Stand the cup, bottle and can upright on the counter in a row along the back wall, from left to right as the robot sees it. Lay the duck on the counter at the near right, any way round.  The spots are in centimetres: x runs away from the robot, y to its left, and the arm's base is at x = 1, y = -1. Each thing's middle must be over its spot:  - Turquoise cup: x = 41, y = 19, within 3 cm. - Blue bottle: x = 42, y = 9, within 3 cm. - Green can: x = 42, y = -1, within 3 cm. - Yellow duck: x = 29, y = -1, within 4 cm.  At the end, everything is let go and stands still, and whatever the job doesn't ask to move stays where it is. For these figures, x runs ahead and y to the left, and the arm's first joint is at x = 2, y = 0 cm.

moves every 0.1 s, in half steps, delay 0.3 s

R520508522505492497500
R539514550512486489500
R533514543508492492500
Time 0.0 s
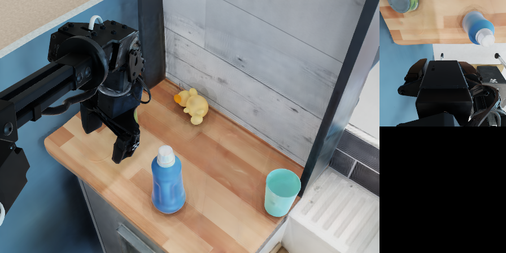C550 R471619341479598493429490570051

R534516547510490491500
R541516558516480488500
R546518561517476486500
R543520555517478486500
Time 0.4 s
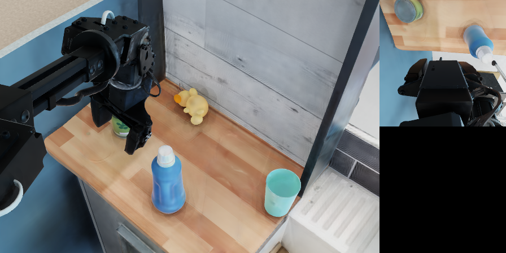C550 R475621347482598496424488564051

R540518554518478487500
R538518553518476487500
R538518554518478487500
R538518553518478487500
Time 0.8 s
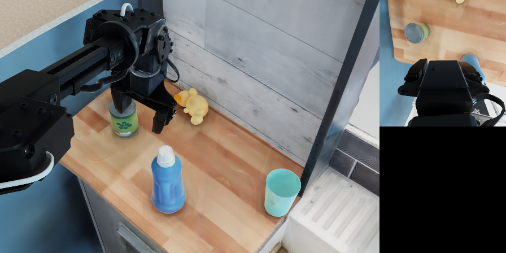C550 R482624357489599505412488547051

R536520555520478489500
R537520557520480489500
R538524554518482489500
R535526549514484490500
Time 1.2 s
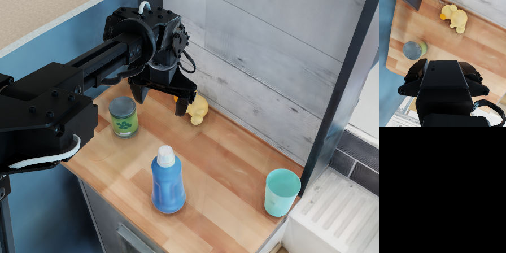C550 R489626366495599515404491527051

R528526540511488493500
R522528530509492496500
R516526523507496496500
R513524519505498497500
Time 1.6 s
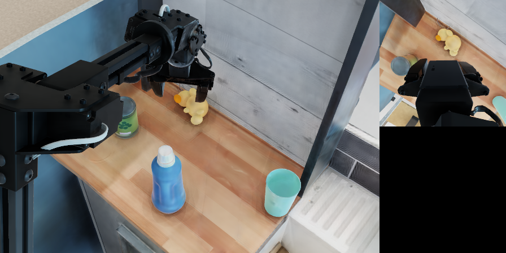C550 R495631374499597524401496511051

R511518518505500497500
R511514518505500497500
R511512518505498497500
R510514516507500496500
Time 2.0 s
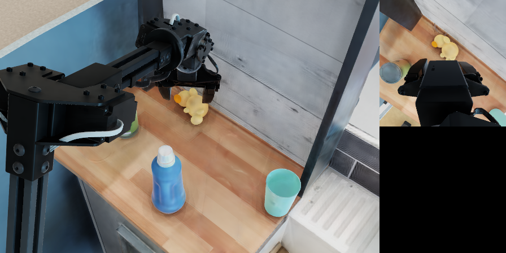C550 R497635377499596527400497507051

R510514516508500498500
R507512513
R509510510
R507504511
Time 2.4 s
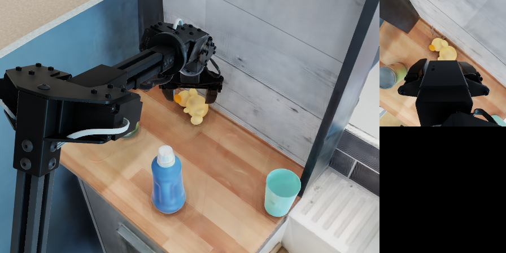C550 R498637379500596529400499504051

R505500511
R507498511
R507498511
R505500511
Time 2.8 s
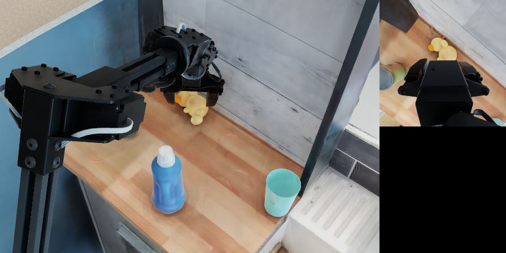C550 R499639379499596529400498504051

R502502508
R503500503
hold
hold
hold
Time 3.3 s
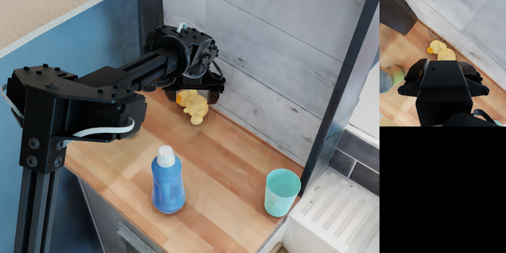C550 R499639380500595530400499504051

R500524498498500500500
R497546495494500501500
R497550497494500501500
R499540504
R500530508502498500500
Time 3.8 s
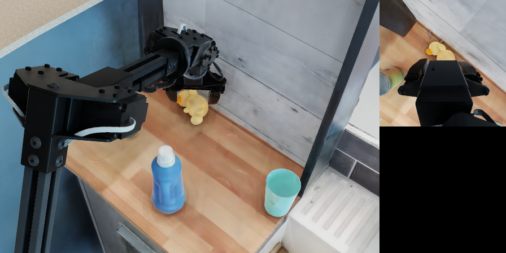C550 R500641380501595531400499505051

R500526510
R499520506
R499516506501500498500
R499508504501498498495
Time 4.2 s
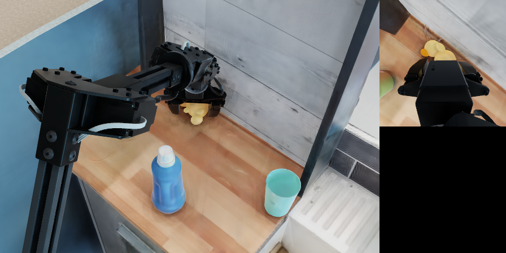C550 R500648381500595530400499505051

R496502501500498500495
R496502499500498500494
R496500501500498500494
R496500501498498500494
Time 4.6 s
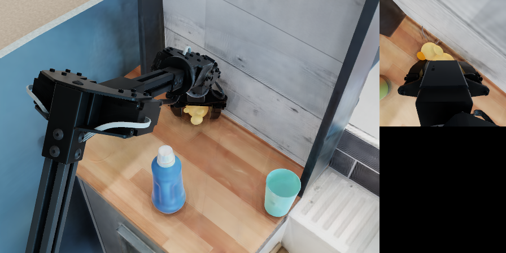C550 R501651382501595531400500506048

R496500501498498500494
R496500499500498500494
R498502499500500500494
R498502499498500500494
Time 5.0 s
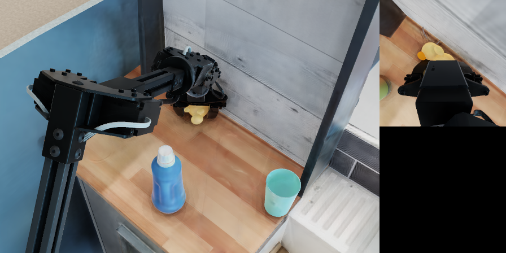C550 R501651382501595532400500505040

R500498500500500500495
R500500498500500500495
R496484493498500500507
R493470487
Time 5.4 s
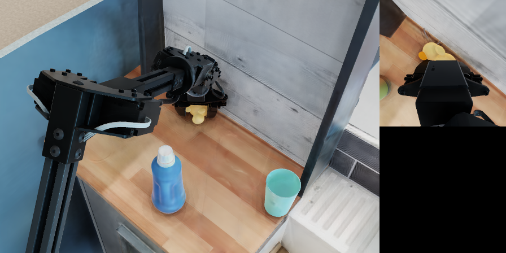C550 R501651382501595532400500505036

R491458482
R493452479496502501500
R497470486
R499488494
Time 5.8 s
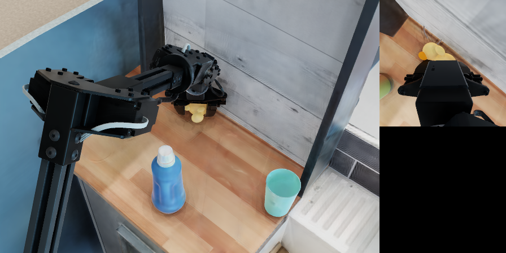C550 R500648381501595532400500505036

R499500494
R499500494
R499500494
R499500494
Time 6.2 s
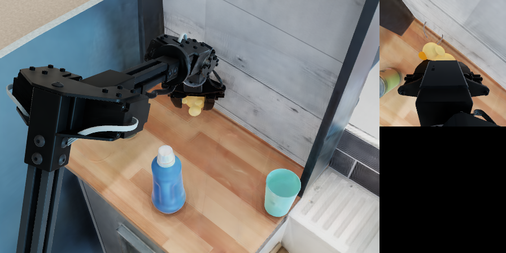C550 R499643380501595532400499506036

R499500496
hold
hold
hold
R514490482502502500500
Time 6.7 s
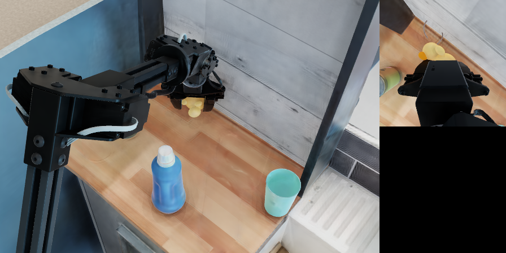C550 R499643379501595531400499506036

R526482463504504501500
R539482451504508499500
R554486443505512497500
R550490451506512499500
R545492448506514499500
R543496442505514497500
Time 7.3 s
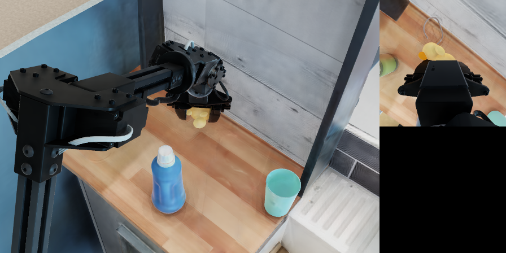C550 R503641371501596529400499507036

R542496444503514497500
R537494441503516497500
R527496434503516497500
R522494437503516497500
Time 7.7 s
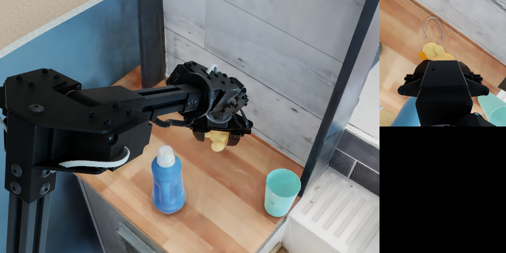C550 R509641359503596529401499514036

R515494437503516497500
R506494433505516497500
R503494435503514497500
R497496439503514497500
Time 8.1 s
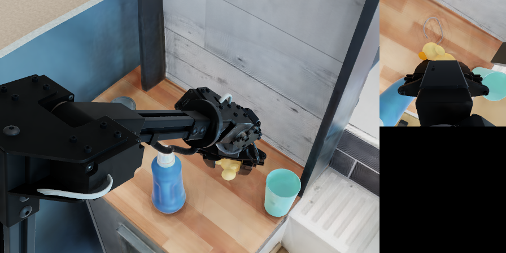C550 R512641346505596529403499523036

R492498436503514495500
R491498438503514495500
R494506444503512495500
R495514448503510497500
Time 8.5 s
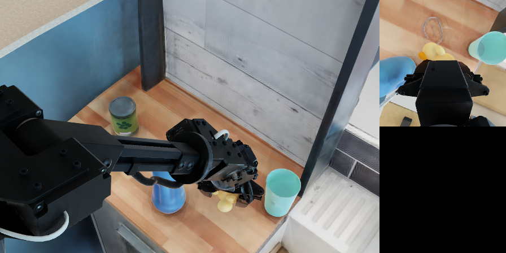C550 R510641333508596529405498531036

R495518454501510498500
R499514463501510496500
R503516477500506498500
R505518488
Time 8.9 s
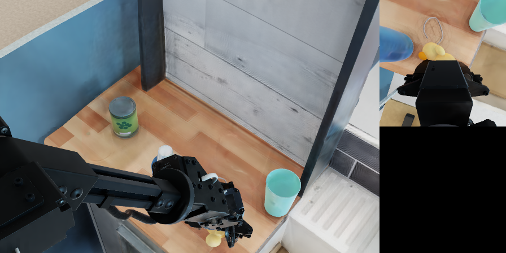C550 R507644322509595529407498535036

R506520492
R504522491
R504520493
R506518492
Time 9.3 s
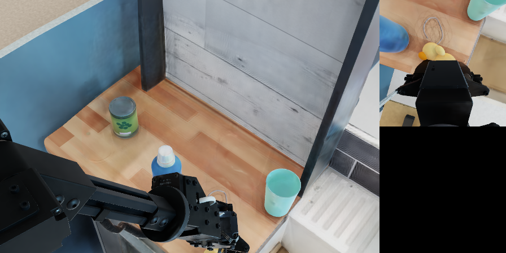C550 R506646319511595530407499537036

R504518493498504499500
R504518491
R505512495498502499516
R505506495498504499516
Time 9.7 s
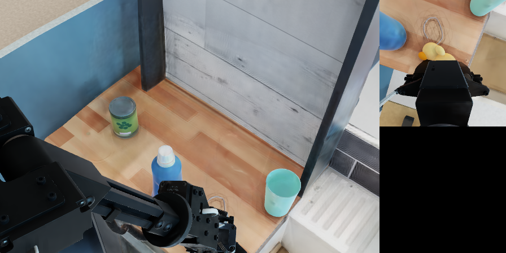C550 R506649318511595530407498537036

R507502496498504499509
R508502498
R508502498
R508502498
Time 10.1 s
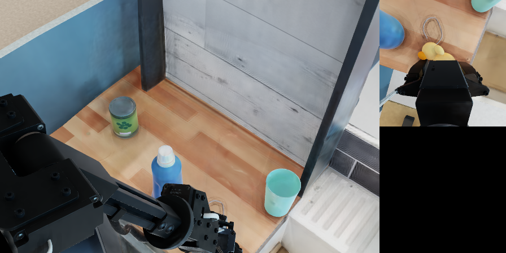C550 R506651318510595529408498538050

R506502499
hold
hold
hold
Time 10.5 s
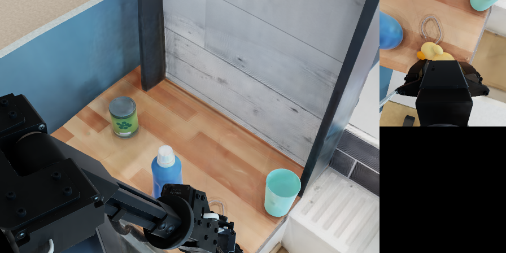C550 R506651318511595529408498539050

hold
R511466510507500494500
R520430522512498489500
R521412536508496492500
R518410549501494498500
R524436554492496500495
R532458556484502502495
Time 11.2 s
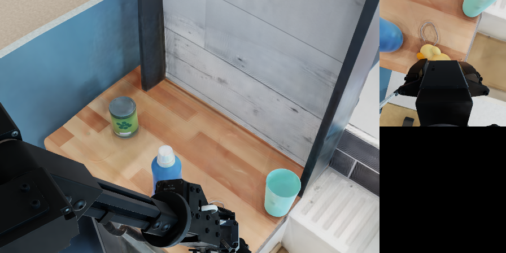C550 R508645318514594530409501541050

R532474556486500501494
R527490551490498500494
R521496542490500502494
R512496532492498502494
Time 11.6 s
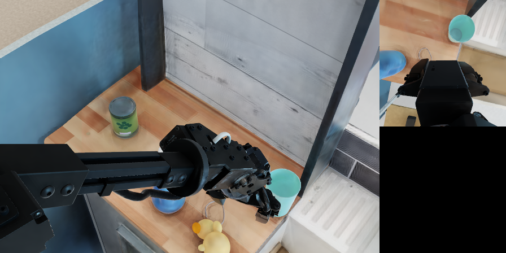C550 R517632327516596524411504544045

R506498525494496501494
R505500521496498501494
R505502521496498501495
R502502518
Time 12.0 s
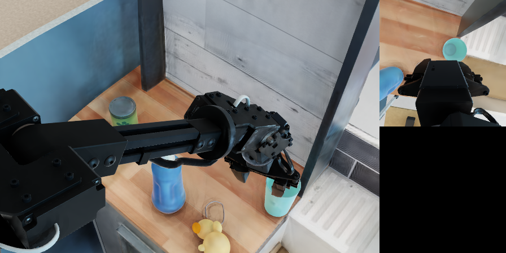C550 R523631334517597519411506545037

R500502516
R499500515
R499500513494498501500
R499500515
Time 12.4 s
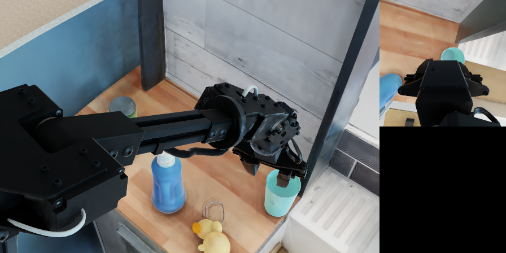C550 R525631338517597518411507546031

R497500511
R493498506
R491498504
R491498504
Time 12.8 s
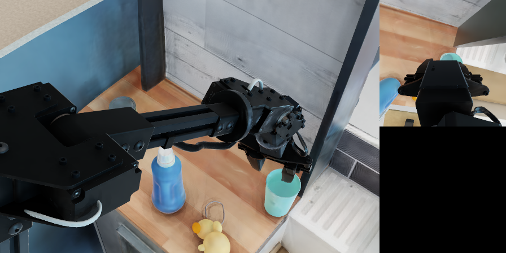C550 R527632340518597517412508546031

R491498504
R491496504
R493496504
R497498503
hold
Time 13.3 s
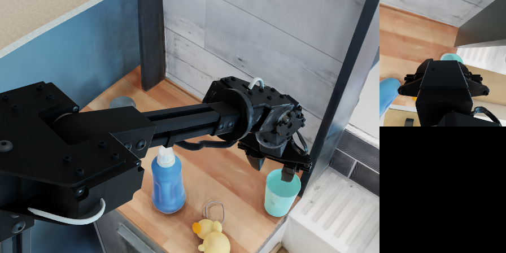C550 R527632340517597516411508545031

hold
R498518492499500502500
R498536484
R499544488
R502544493500504502500
R505532497502502500500
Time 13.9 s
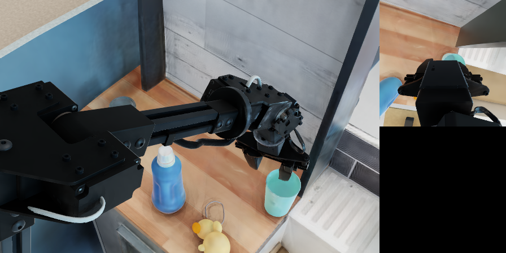C550 R526633340516597516411508545031

R504524499
R502514500502502500469
R501510498502502500469
R501506498502502500484
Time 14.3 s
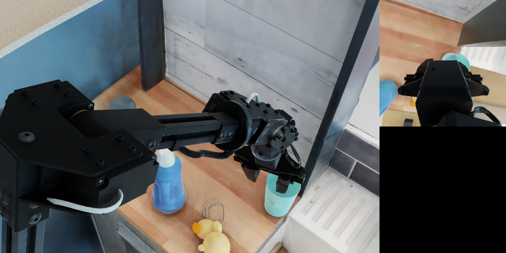C550 R526639340517597515411508545031

R501506498502502500494
R501506498502502500494
R501506496502500500494
R502488501504500499494
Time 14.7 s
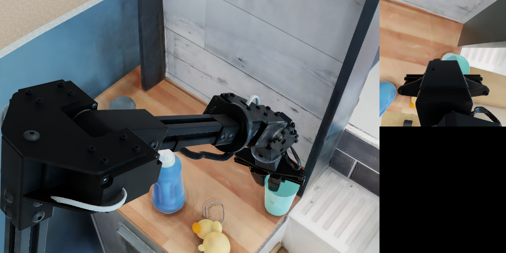C550 R526640340517597515411508545007

R506470507503500497494
R504458501
R499452496498500500494
R501464498
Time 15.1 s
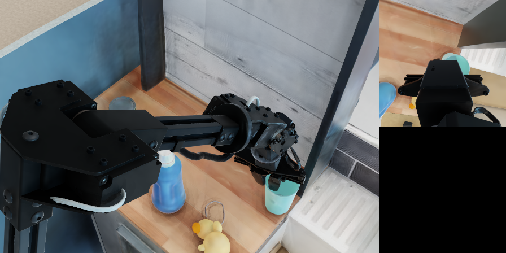C550 R526640340517597517411508545007

R505480503
R504490501
R504490499
R502490500
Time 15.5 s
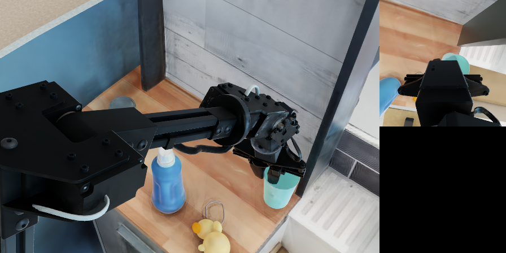C550 R526635340516597516411507544007

R502490501
R504492501
R502496500
hold
hold
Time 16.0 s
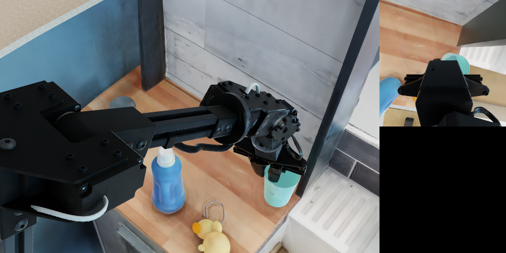C550 R526634340516597516411507544007

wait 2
R479500522
R459500541
R467500533
R457502544500490500494
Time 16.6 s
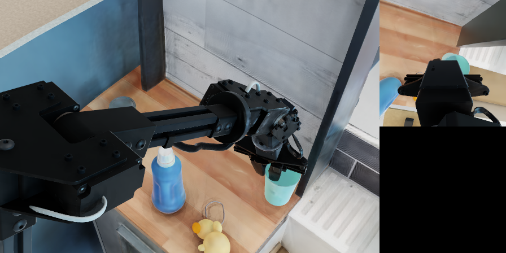C550 R526634340516597516411507546007

R450504549
R446506550
R440506556498494500494
R440504558
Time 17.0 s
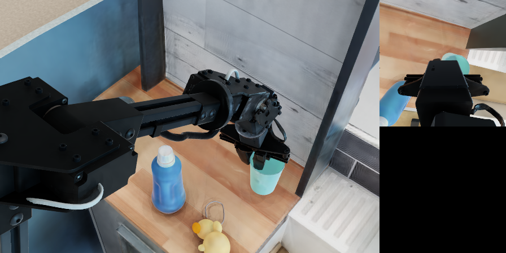C550 R520633346517597516412507547007

R441508554498494500494
R441506554498494500494
R439506554
R441506554498494500494
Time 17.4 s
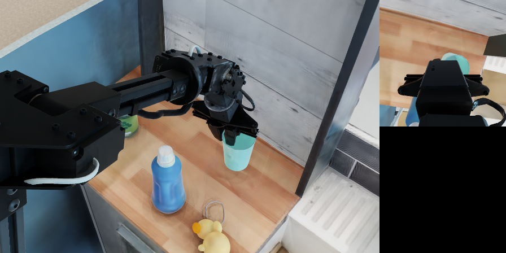C550 R511633356517597516412507547007

R439508552498494500494
R439508554
R442510549498494500494
R444514547498494500494
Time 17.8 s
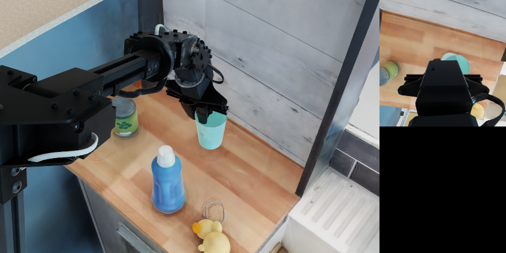C550 R501632365516597516412507547007

R448518542
R455518536
R462518528
R472514519
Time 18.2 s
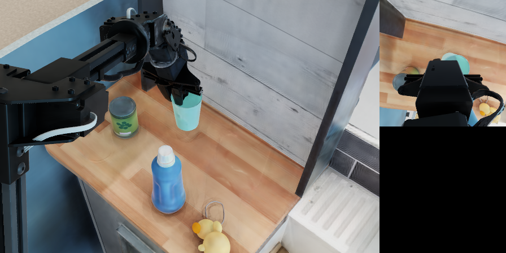C550 R492633375516597516412507547007

R481518513
R486522510
R488522509
R488520509
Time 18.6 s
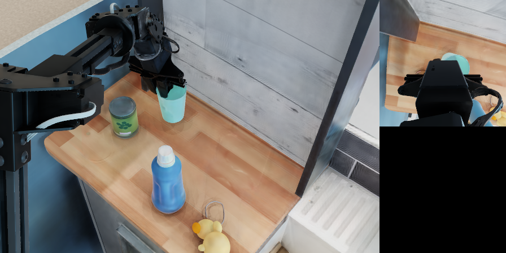C550 R487635380516597516411507546007

R488518509502498500494
R488518509
R488516511
R492514508502496500524
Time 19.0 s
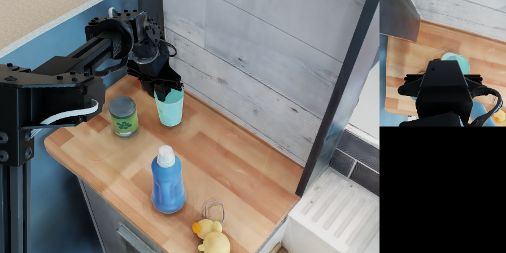C550 R486638380515598514412507546007

R494508508504496499524
R493506506504498499517
R493506504
R493504506
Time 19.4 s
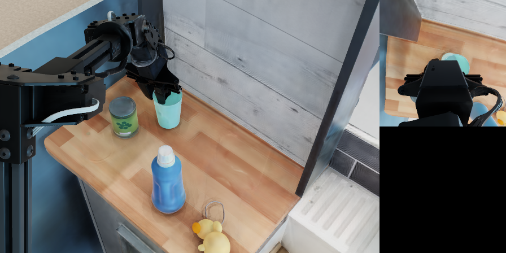C550 R485639381515598514412507546020

R493504506
R495506503
R496504501
hold
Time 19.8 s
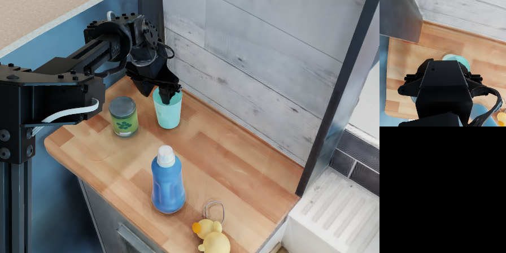C550 R485639381516598516411507546030

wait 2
R498466507504498499500
R496434509506498501500
R474444488503498503500
R460460473501500506500
R456476465496498507500
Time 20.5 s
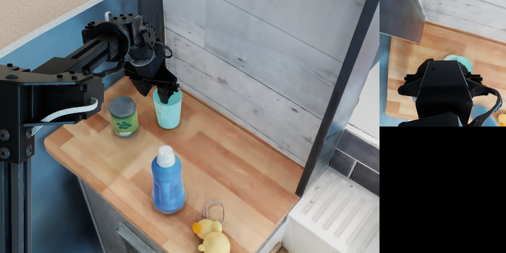C550 R484638382516597516411507545030

R467486473496498507500
R474496480499500506522
R477506483499502506522
R478508487501502506512
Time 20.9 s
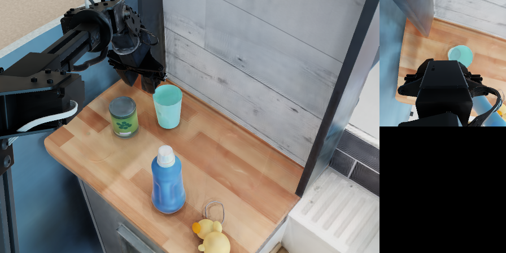C550 R479631379515597519410505543030

R479504491
R481502490501502504500
R484504492
R486504493503502505500
